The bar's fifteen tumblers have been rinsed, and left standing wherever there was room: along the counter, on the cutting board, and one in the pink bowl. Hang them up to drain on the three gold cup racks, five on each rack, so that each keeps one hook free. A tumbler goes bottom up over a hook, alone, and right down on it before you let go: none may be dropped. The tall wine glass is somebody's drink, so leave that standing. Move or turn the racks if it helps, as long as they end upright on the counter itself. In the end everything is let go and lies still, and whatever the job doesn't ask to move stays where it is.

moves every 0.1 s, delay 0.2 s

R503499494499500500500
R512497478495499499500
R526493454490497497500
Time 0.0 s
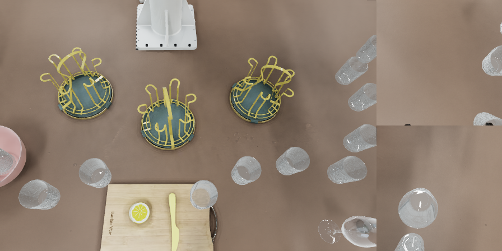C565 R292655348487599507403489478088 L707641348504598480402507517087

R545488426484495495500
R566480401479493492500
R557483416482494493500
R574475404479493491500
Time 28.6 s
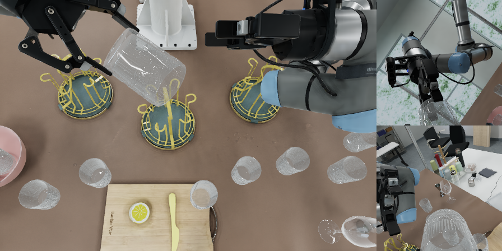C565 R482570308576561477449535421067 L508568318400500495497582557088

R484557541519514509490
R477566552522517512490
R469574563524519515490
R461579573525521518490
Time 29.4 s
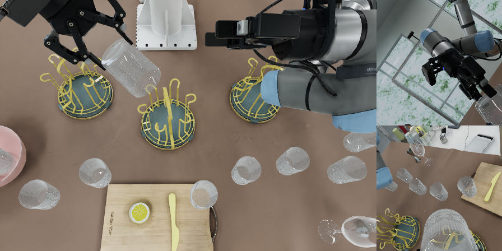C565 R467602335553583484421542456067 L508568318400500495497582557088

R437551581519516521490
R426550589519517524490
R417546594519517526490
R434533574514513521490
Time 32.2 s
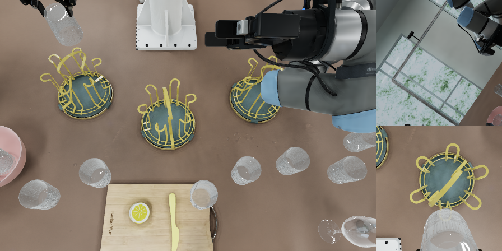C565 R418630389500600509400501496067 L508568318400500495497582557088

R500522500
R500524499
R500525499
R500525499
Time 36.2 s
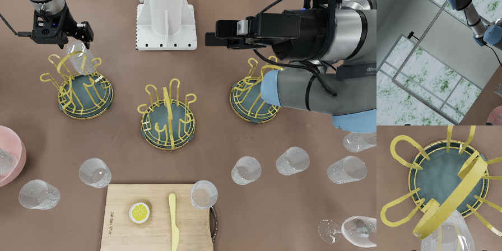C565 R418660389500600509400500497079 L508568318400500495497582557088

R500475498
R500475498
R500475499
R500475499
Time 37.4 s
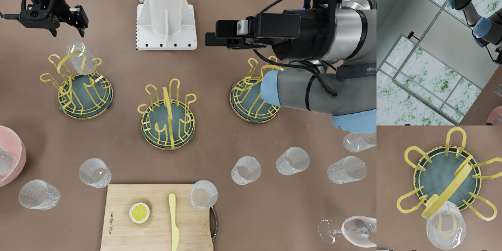C565 R418648389500600509400500497079 L508568318400500495497582557088

hold
R501492489
R504475469499502500500
R506456450499503500500
R506450446499504501500
R505459457499503500500
R503472472
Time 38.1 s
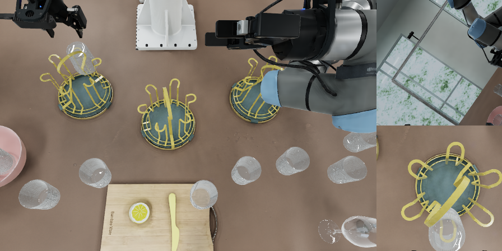C565 R419642381500600508400500499079 L508568318400500495497582557088

R502484485
R501493493
R500497497
hold
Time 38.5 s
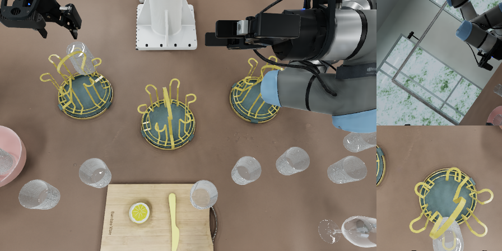C565 R420635374501600508400501500079 L508568318400500495497582557088

hold
hold
R500502501
R500502501
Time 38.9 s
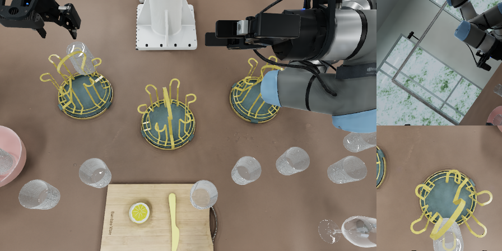C565 R420634374501600508400501500079 L508568318400500495497582557088

hold
hold
hold
hold
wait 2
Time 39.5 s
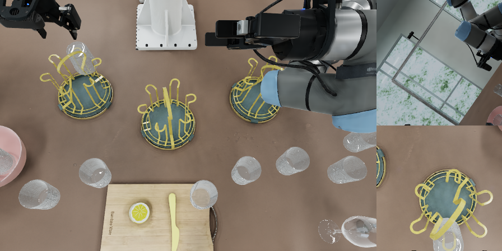C565 R420635374500600508400500500079 L508568318400500495497582557088

R501501496
R503506487500501500500
R506515472499502500500
R508524453499503500500
R509533434498504500500
R507541415498505499500
R503547399498506499500
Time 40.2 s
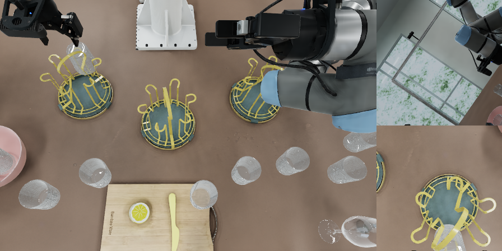C565 R422639367500600507400500502079 L508568318400500495497582557088

R496550385497507498500
R487551375497507498500
R487538402497506499500
R479537399497506498500
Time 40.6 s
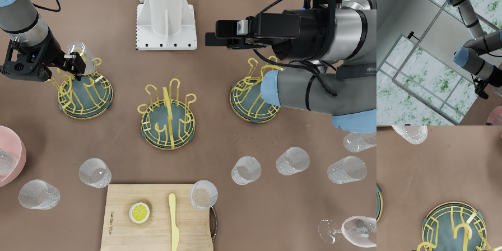C565 R422653338502600505400501508079 L508568318400500495497582557088

R471535397497506498500
R462534389497507498500
R454532387497507498500
R448528391497507498500
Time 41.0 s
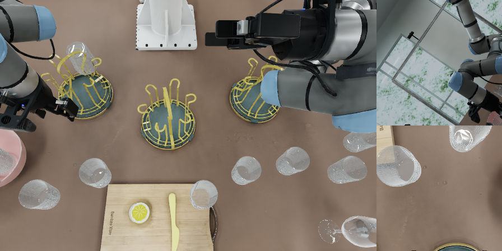C565 R417661317503600503401503513079 L508568318400500495497582557088

R446523401497506498500
R448517415497505498500
R455512432498504498500
R466507451498503498500
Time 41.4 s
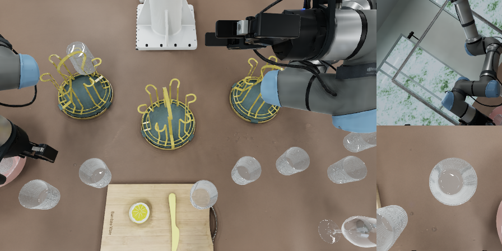C565 R404669289505600500402505519079 L508568318400500495497582557088

R477503468
R487501481
R493499490
R497498494
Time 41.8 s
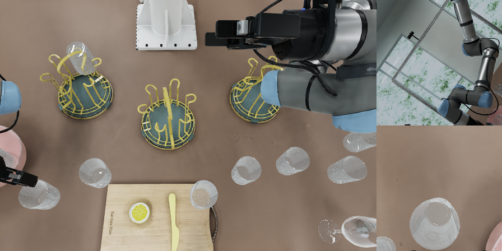C565 R398670280506600499402506521079 L508568318400500495497582557088

R499498497
R499498498
R500498498
R500498499
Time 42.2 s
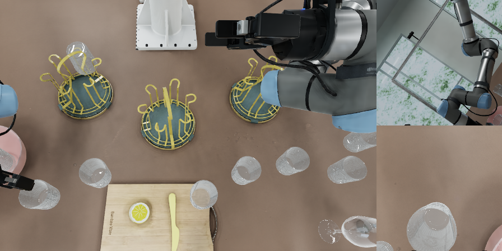C565 R397670280506600499402506521079 L508568318400500495497582557088

hold
hold
hold
hold
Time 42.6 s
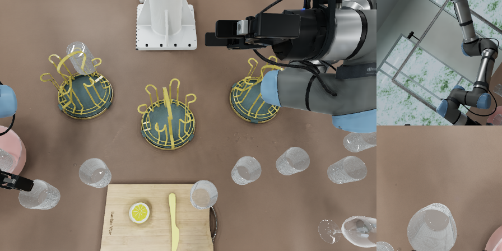C565 R397670279506600499402507521079 L508568318400500495497582557088

R499506498500500500460
R497511496500500500460
R496517494500500500460
R495521493
R495523492500500500469
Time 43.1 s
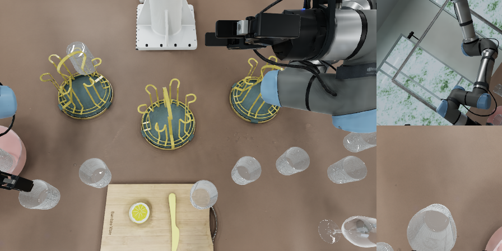C565 R396672278506600498402507521061 L508568318400500495497582557088

R496521493500500500484
R497522495
R498522497
R499523499
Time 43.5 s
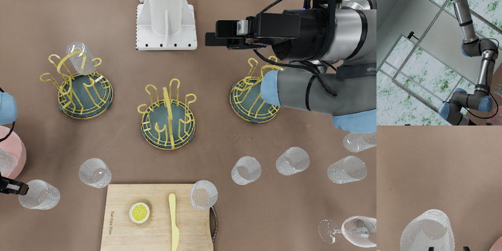C565 R395676276507600498402507521038 L508568318400500495497582557088

R500523500
R500522501
R501518501
R501516502
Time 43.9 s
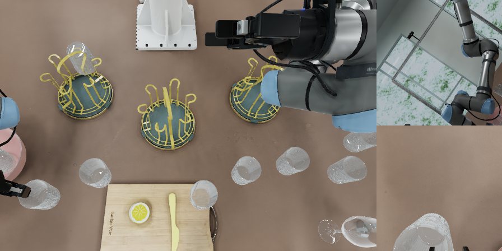C565 R395681276507600498402507521037 L508568318400500495497582557088

R501515502
R501512502
R501511501501500500463
R501509501501500500463
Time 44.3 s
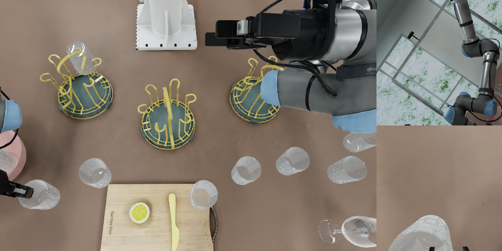C565 R395684276507600498402507521037 L508568318400500495497582557088

R501507501501500500463
R501504501
R501502502500500500473
R501501502500500500488
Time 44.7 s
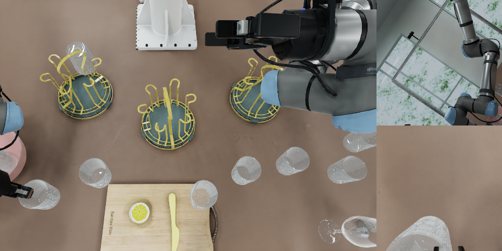C565 R395685276507600499402507521010 L508568318400500495497582557088

R501495502500500500493
R501489502500500500492
R500483501500500501492
R499481501
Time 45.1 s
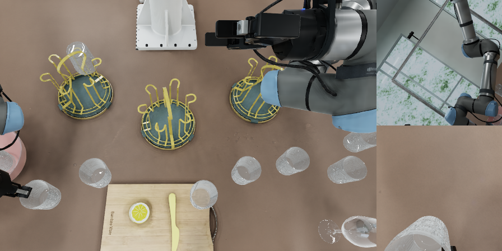C565 R395685276507600499402507521008 L508568318400500495497582557088

R498484500
R498489500
R498494500
R498497500
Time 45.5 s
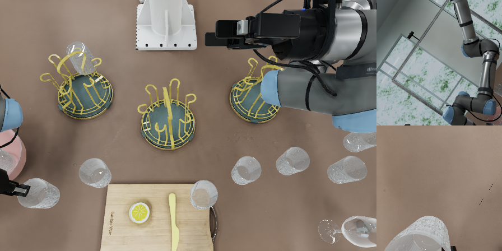C565 R396681276506600499402506520008 L508568318400500495497582557088

R498499500
hold
hold
hold
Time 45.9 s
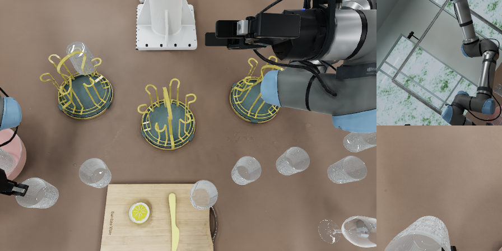C565 R395680276506600499402506521008 L508568318400500495497582557088

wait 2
R502500499
R507498496498498498492
R516493492496496496492
R527487486493493494492
R539481481491490491492
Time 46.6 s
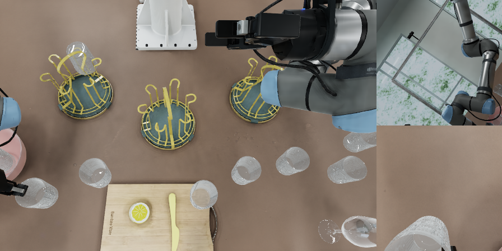C565 R395680276507600498402507520008 L508568318400500495497582557088

R551474477488486489492
R562466474485483487492
R572458473482480485492
R581450474480478483492
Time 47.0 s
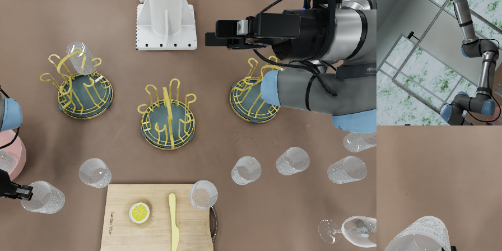C565 R405675271515598491402516510008 L508568318400500495497582557088

R589442477478476481492
R595435482476474479492
R598427488474472478492
R600420495473470477492
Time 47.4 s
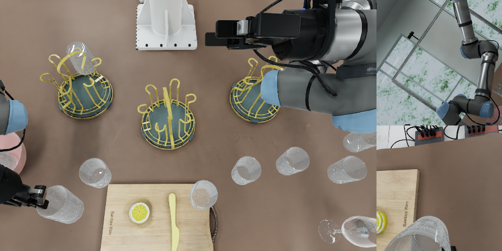C565 R424663264532592478405530488008 L508568318400500495497582557088

R600414503471469476492
R598408512471468475492
R574429513477475481492
R570426520477475481492
